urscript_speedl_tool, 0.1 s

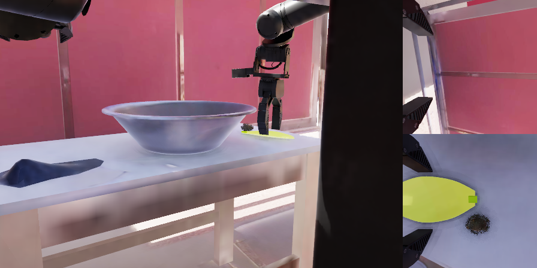R 214 199 1029, 0 100 0, 51 0 86, 102. L -406 -77 854, -36 27 89, 93 0 37, 108. Camera 201, 0 18 98, 100 0 0

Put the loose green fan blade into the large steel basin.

speedl(in_tool([0.000, 0.000, 0.000, 0.00, 0.00, 0.00]), a=5) # right
rq_move(108) # right
speedl(in_tool([0.000, 0.000, 0.000, 0.00, 0.00, 0.00]), a=5) # left
rq_move(0) # left
